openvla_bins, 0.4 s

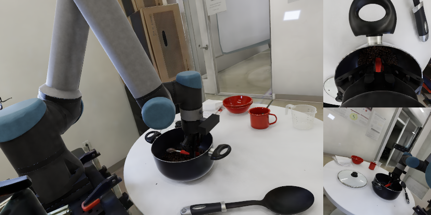R 124 168 637, 14 90 42, -67 40 -63, 18. Camera 467, -24 -91 -33

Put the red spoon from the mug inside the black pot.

130 139 132 128 128 128 0
